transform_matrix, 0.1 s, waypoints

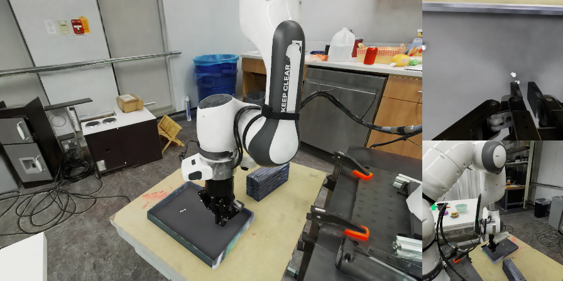R 430 135 -83, -1 0 -100, -100 -2 1, 15. Camera 180 489 398, 54 -70 -47, -81 -59 -4
matrix: 0.018 -1.000 -0.010 0.430 -1.000 -0.018 0.001 0.135 -0.001 0.010 -1.000 -0.083; gripper: 0.015

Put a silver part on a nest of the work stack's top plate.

matrix: 0.016 -1.000 -0.005 0.435 -1.000 -0.016 0.000 0.136 0.000 0.005 -1.000 -0.087
